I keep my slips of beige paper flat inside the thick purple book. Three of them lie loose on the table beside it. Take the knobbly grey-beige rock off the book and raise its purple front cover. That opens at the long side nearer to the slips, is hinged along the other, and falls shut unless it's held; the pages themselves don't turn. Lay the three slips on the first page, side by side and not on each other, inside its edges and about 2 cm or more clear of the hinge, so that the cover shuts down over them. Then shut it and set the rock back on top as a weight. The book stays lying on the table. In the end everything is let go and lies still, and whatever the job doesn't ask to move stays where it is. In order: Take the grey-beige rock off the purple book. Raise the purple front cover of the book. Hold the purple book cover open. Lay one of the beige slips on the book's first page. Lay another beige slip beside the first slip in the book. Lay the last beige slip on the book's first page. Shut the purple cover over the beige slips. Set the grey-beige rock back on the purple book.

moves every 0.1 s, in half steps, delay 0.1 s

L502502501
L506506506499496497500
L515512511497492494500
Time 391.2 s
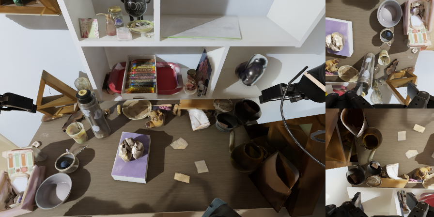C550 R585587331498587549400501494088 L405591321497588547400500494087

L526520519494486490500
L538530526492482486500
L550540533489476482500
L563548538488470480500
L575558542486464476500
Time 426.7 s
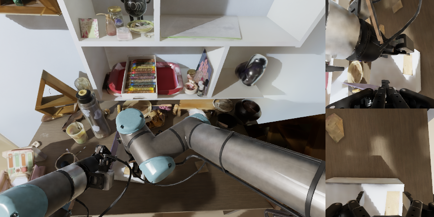C550 R484670316500600501499501400076 L461641309524575562496564423000

R590546597498456499500
R602548601498454499500
R609550600500452500500
R617552598500450500500
R622552594499450502500
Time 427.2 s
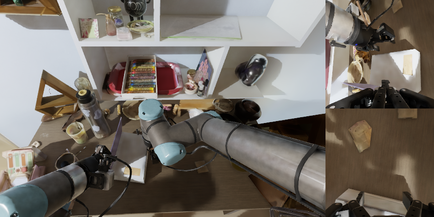C550 R499676331500600501522500402076 L461641309524575562496564423000

R623552588497450501500
R623550579497452501500
R619548570498454499500
R612544561500458500500
R602540551500462500500
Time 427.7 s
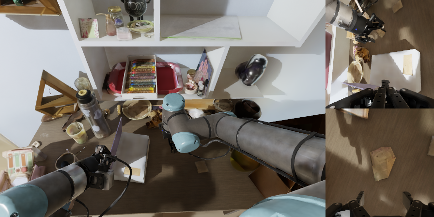C550 R519683345500600500548500412076 L461641309524575562496564423000

R589534541500468500500
R574528532500474500500
R553522521498482499500
R534516512498488499500
R519512506498494499500
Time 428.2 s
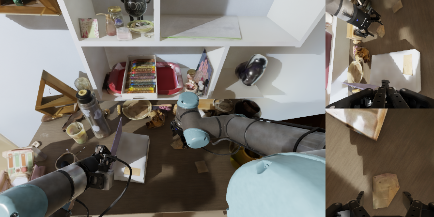C550 R529686350500600500558500419076 L461641309524575562496564423000

R511510501
R504508500
R501506498
R501506498
R499504497
R499504497
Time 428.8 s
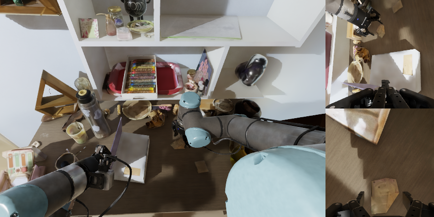C550 R530687350500600500559500419076 L461641309524575562496564423000

hold
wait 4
R500502500
R500504500
R502508501
R502510501
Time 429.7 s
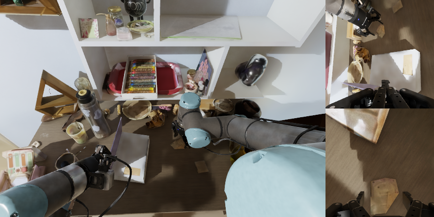C550 R530688350500600500559500419076 L461641309524575562496564423000

R502510501
R502510501
R502510501
R502510501
R502510501
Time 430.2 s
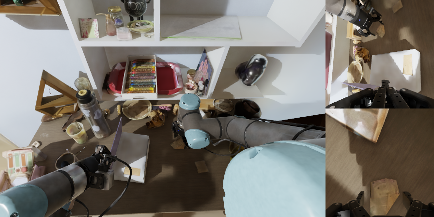C550 R530689350500600500559500419076 L461641309524575562496564423000

R502508501
R502508501
R502508501
R502508501
R502508501
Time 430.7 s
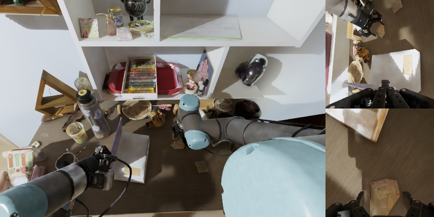C550 R530691350500600500559500419076 L461641309524575562496564423000

R502508501
R502508501
R502506501
R502504501
hold
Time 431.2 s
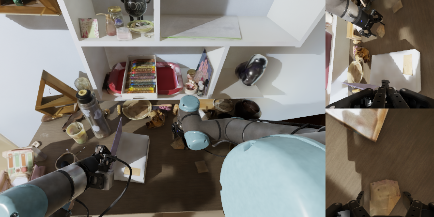C550 R530692350500600500559500419076 L461641309524575562496564423000

hold
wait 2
R500500500500498500475
R500500500500498500475
R500500500500498500475
hold
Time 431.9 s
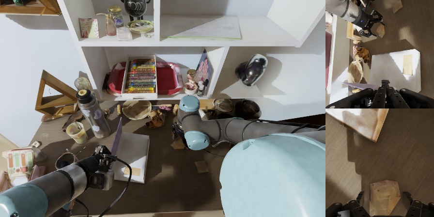C550 R530692350500600500560500420063 L461641309524575562496564423000

R498500499500500500488
hold
R498494499
R498488499
R500488500
R500488500
R499490502
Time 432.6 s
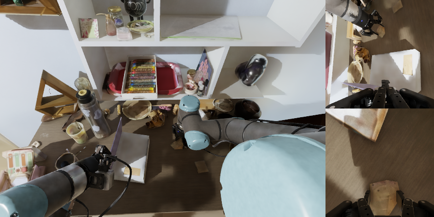C550 R530691349500600499560499420054 L461641309524575562496564423000

R498492503
R498494503
R498494503
R499496502
hold
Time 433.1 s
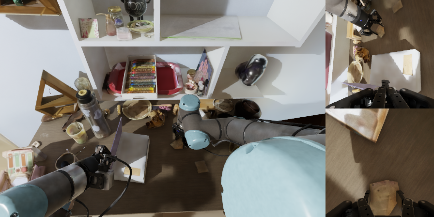C550 R530690350500600500560500420054 L461641309524575562496564423000

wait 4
R492496498
R465482492500506500490
R430460481500514500490
R391434469500522500490
R358410450500528500490
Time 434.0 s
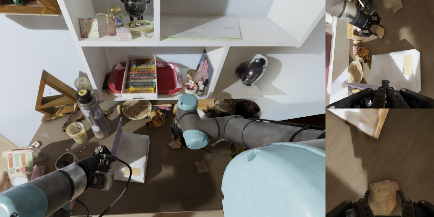C550 R525687348500600500557500418054 L461641309524575562496564423000

R337392431500534500490
R330384415500536500490
R336384408500534500490
R359396409500530500490
R391418425500524500490
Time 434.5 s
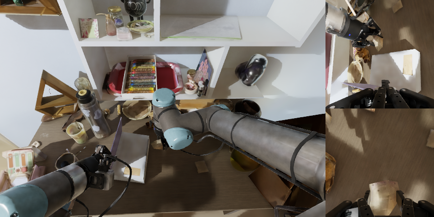C550 R501671338500600500542500409054 L461641309524575562496564423000

R429444446500516500490
R459466467500510500490
R479482484
R491492492
R497496498
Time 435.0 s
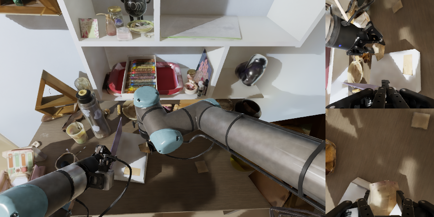C550 R492665331500600500535500406054 L461641309524575562496564423000

hold
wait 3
R497502498500502500490
R486508497500510500490
R473518491500524500490
R455528486500536500490
